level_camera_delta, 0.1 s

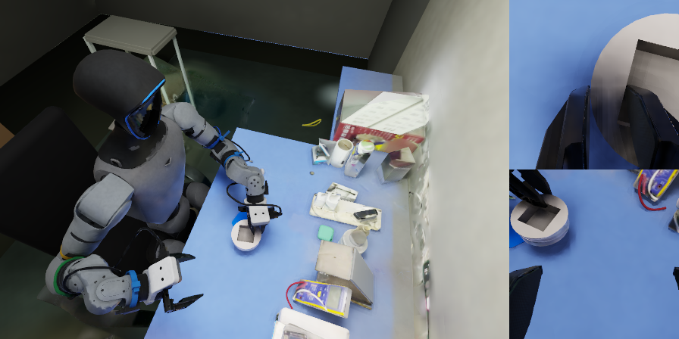R -130 595 120, 77 56 30, 33 3 -94, 78. L 14 721 275, 7 81 -58, -99 -1 -14, 21. Camera 782, 1 82 57, 100 -1 0

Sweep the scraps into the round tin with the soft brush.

R507503512500495500492 L500499517500492500479
